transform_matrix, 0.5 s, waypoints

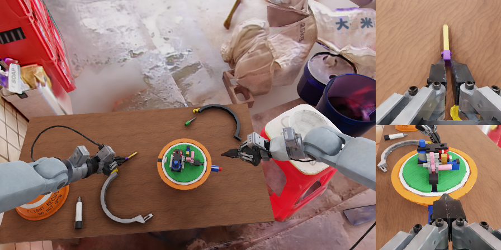R 426 -112 602, 16 86 -49, 98 -18 1, 0. L 491 247 464, 41 -56 -72, -81 -59 0, 6. Camera 103 31 1381, 50 -4 -87, -8 -100 0
right matrix: 0.082 0.983 0.161 0.426 0.480 -0.181 0.858 -0.112 0.873 0.007 -0.487 0.602; gripper: 0.000
left matrix: 0.426 -0.808 0.407 0.491 -0.583 -0.589 -0.559 0.247 0.692 0.001 -0.722 0.464; gripper: 0.006

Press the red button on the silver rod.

right matrix: 0.081 0.984 0.161 0.426 0.480 -0.180 0.858 -0.112 0.873 0.008 -0.487 0.602
left matrix: 0.358 -0.832 0.423 0.490 -0.623 -0.550 -0.556 0.241 0.696 -0.065 -0.715 0.510; gripper: 0.000
